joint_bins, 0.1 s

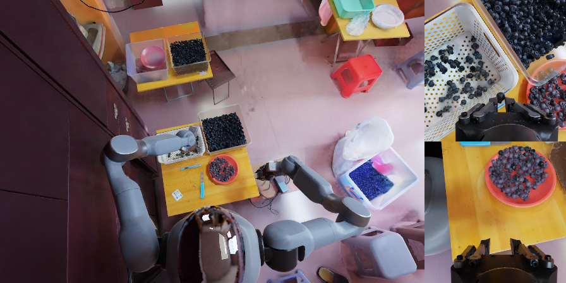R joints -33 26 -35 86 9 -3 -46, 340 -283 108, 2 42 -91, 100 -3 1, 33. L joints -28 -68 102 -80 -137 31 -25, 492 84 157, 8 -12 -99, -38 -92 8, 14. Camera 73 -7 1459, 35 -1 -94, -4 -100 -1

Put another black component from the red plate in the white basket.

128 128 128 128 128 128 128 84 128 128 128 132 128 130 129 0
